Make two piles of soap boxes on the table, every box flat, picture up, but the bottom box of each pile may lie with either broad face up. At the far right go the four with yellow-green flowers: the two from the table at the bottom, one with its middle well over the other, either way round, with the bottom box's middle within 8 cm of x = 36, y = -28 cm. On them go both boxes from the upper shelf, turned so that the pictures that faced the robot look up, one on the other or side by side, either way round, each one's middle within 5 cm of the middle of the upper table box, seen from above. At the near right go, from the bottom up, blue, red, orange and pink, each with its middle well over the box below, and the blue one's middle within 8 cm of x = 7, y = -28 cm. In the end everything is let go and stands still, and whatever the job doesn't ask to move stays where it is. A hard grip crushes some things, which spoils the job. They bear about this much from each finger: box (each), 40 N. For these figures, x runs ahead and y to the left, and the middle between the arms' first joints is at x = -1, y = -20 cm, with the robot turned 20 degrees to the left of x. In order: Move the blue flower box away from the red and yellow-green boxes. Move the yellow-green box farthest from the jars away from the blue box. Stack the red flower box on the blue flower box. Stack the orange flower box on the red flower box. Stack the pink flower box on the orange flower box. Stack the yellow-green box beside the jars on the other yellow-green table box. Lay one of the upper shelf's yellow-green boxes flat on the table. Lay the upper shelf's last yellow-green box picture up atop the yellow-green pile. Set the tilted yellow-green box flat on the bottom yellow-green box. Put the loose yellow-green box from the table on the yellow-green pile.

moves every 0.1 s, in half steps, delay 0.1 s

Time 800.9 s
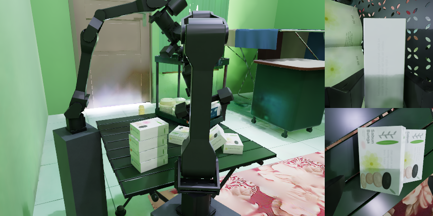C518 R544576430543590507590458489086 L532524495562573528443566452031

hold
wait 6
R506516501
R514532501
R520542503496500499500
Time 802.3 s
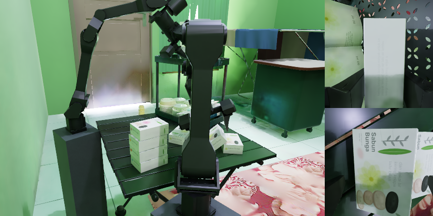C518 R548586431544590505590457489086 L532524495562573528443567452031

R512528501
R506518501
R503504503
R500498502
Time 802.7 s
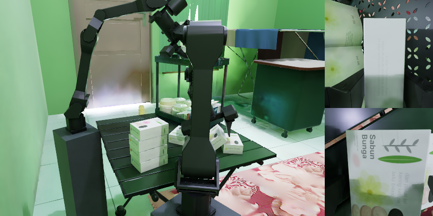C518 R550591431544590505590457489086 L532524495562573528443567452031

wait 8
R500500502500500500494
R502498500500502500494
R500500500500500500487
R500500500500500500487
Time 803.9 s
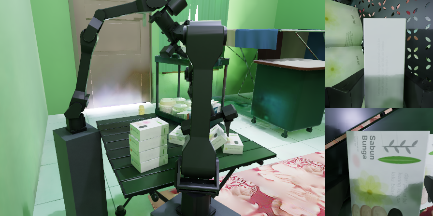C518 R550590431544590505590457490075 L532524495562573528443567452031

R500500498500500500487
R502500500500500500487
R500500500500500500494
R500498502500500500487
